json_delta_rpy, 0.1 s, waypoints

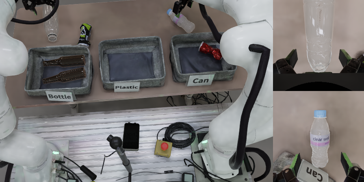R 620 -304 93, -1 -1 -100, 65 -76 0, 87. L 655 367 106, 0 0 -100, 13 -99 0, 87. Camera -188 -17 1033, 39 -3 -92, -7 -100 0

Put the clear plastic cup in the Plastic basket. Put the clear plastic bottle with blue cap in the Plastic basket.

{"right": {"position": {"x": 1.8, "y": 2.7, "z": -39.9}, "rotation": {"roll": 0.5, "pitch": -0.3, "yaw": 0.6}}, "left": {"position": {"x": 0.6, "y": 0.1, "z": -39.7}, "rotation": {"roll": 0.0, "pitch": -0.1, "yaw": -0.3}}}
